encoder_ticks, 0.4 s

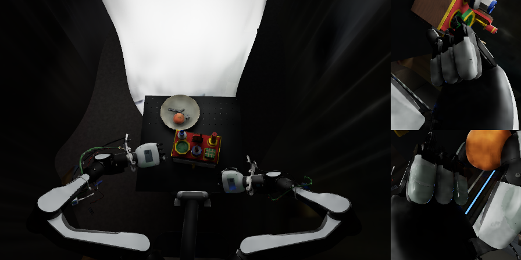R joints -54 -40 44 -70 45 -57, 280 -162 30, -9 0 -100, 0 -100 0, 43, tips 40 105 69, 43 39 79, 23 76 1, 39 72 -12, 53 71 -25. L joints 50 -35 54 54 -55 43, 353 194 95, -16 -19 -97, 25 -96 15, 65, tips 31 -118 78, 35 -29 88, 15 -76 10, 30 -76 -4, 44 -76 -15. Camera 64 6 1184, 37 0 -93, 3 -100 1
1428,1590,2548,1251,2557,1400,43,40,105,69,43,39,79,23,76,1,39,72,-12,53,71,-25,2616,1654,2659,2660,1421,2533,65,31,-118,78,35,-29,88,15,-76,10,30,-76,-4,44,-76,-15

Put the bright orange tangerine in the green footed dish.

1676,1765,2370,1266,2363,1492,0,40,105,69,43,39,79,23,76,1,39,72,-12,53,71,-25,2686,1632,2644,2444,1602,2617,55,32,-115,78,35,-33,87,15,-76,10,30,-76,-4,44,-76,-15
